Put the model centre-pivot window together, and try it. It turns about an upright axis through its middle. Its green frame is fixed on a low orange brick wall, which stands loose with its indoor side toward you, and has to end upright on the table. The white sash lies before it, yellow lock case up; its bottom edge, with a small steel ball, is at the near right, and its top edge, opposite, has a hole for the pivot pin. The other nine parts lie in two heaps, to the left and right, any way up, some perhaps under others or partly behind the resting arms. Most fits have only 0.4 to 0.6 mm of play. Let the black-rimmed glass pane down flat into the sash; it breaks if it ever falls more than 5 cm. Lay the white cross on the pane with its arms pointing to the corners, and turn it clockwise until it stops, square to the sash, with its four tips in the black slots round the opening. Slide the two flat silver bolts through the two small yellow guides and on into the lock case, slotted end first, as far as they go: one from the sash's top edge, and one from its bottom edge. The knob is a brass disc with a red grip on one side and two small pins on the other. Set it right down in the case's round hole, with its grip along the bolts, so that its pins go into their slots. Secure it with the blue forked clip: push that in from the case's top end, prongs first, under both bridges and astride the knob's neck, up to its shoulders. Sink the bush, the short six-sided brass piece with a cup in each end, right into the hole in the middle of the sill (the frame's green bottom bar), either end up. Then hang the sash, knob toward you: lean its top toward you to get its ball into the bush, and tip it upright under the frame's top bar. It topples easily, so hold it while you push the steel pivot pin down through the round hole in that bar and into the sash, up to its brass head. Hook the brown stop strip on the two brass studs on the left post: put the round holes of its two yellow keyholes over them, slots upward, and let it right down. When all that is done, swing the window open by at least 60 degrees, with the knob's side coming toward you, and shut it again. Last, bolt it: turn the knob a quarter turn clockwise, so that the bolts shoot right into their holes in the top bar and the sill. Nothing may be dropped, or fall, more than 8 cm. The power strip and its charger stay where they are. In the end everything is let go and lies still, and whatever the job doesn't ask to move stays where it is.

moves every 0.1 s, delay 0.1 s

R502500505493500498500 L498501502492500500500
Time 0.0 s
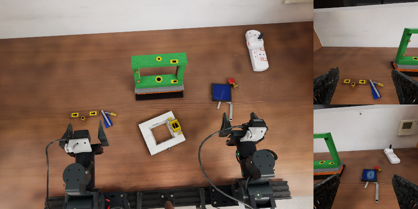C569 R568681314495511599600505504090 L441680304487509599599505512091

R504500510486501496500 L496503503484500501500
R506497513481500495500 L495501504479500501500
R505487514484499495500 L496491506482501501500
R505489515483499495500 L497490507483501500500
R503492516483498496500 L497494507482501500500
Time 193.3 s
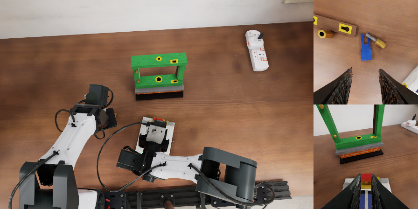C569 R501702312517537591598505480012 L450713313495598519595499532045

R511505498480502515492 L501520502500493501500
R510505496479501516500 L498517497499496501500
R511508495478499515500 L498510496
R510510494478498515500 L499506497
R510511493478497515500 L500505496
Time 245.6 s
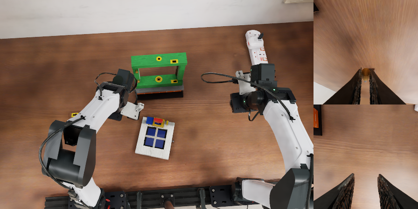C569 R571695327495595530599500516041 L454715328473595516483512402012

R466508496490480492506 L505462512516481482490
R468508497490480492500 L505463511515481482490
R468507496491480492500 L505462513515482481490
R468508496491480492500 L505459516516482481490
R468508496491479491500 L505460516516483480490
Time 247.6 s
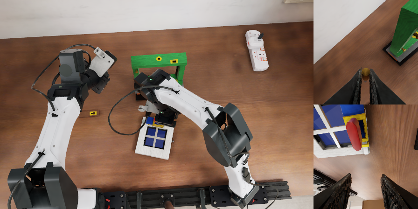C569 R516705315530595491532499595049 L453677352522570568578530444012

R482520502498491495500 L504451530513493475490
R488517501499495496500 L504459527510495477490
R492513501499496497500 L504465522507497479490
R494510501499497498500 L504467519507498483490
R497509499499497498500 L503466516507498486490
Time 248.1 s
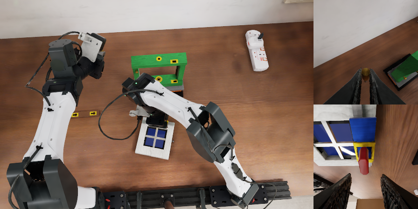C569 R508710315535593492522500598049 L453666364531551580589513457012

R498508499499497498500 L503468514507499488490
R498508499499498498500 L502470512506499490490
R498508499499498498500 L502472512506499491490
R498508499499498498500 L502472511506499492490
R497507499500498498500 L501472511506500493490
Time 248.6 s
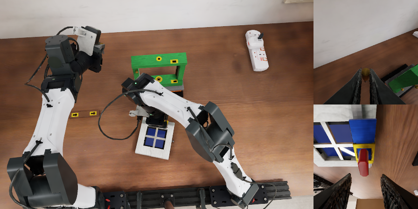C569 R508711315536593492521501598049 L453662368535544583591504459012

R498504499 L501472511506500493490
R498501500 L501474509506500495490
L502476506505500496490
L501477504505500497490
L501477504505500498490
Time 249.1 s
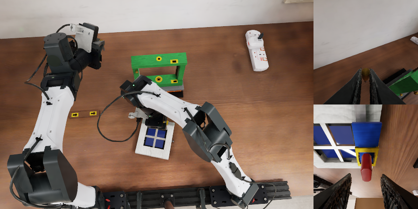C569 R508713315537592492520501598049 L453660369537541583591500460012

L501478504505500498490
L501479504505500499490
L501482503504500499490
L501487502
L501492501
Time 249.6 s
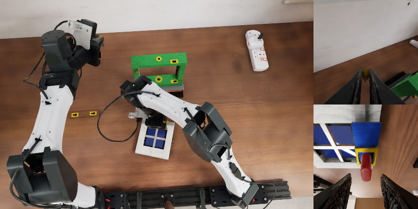C569 R508712315537592492520500598049 L453656371537538585592500460012

L501496500
hold
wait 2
R495507502
R491512503500499499500
R492512501
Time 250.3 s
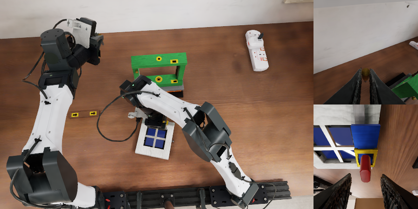C569 R508713315537593492520500598049 L453655371537537585592500460012

R493511500
R493508502
R493508503
R495507502
R496507501
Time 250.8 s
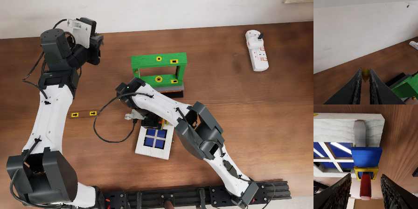C569 R504718316538592492518501598049 L453655371537537585592500460012

R495506501
R495506501
R495507501
R497505500
R498503500
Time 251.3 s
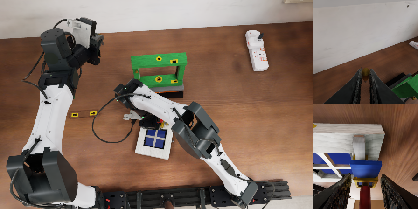C569 R502720316539592492518501598049 L453655371537537585592500460012

hold
hold
hold
R500501500500501500460
R500501500500500500460
R500500499500500500470
